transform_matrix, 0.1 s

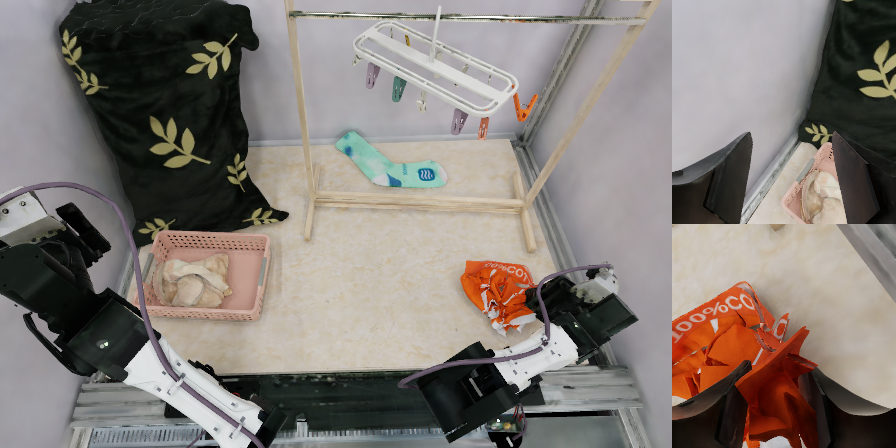R 176 -431 82, 82 -22 -53, -46 -79 -40, 40. L 166 447 431, 84 55 -2, 55 -84 -1, 62. Camera -184 18 932, 56 0 -83, -3 -100 -2
right matrix: 0.332 -0.465 0.821 0.176 -0.574 -0.790 -0.215 -0.431 0.748 -0.399 -0.529 0.082; gripper: 0.040
left matrix: 0.020 0.548 0.836 0.166 -0.002 -0.836 0.548 0.447 1.000 -0.013 -0.016 0.431; gripper: 0.062

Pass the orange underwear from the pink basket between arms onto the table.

right matrix: 0.355 -0.467 0.810 0.174 -0.543 -0.808 -0.228 -0.434 0.761 -0.359 -0.541 0.074; gripper: 0.000
left matrix: 0.003 0.614 0.789 0.158 -0.003 -0.789 0.614 0.462 1.000 -0.004 -0.001 0.428
